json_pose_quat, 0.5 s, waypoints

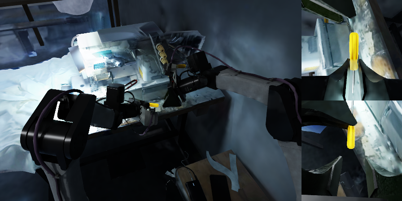R 452 60 99, 8 86 -51, 99 -15 -9, 42. L 446 141 79, 52 -76 -40, -54 7 -84, 15. Camera -105 122 664, 70 0 -71, 0 -100 0
{"right": {"position": [0.452, 0.060, 0.099], "rotation": [0.352, -0.672, -0.551, -0.349], "gripper": 0.042}, "left": {"position": [0.446, 0.141, 0.079], "rotation": [0.050, -0.408, 0.729, -0.547], "gripper": 0.015}}

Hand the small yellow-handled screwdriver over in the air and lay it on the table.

{"right": {"position": [0.450, 0.101, 0.082], "rotation": [0.350, -0.674, -0.552, -0.345], "gripper": 0.041}, "left": {"gripper": 0.000}}
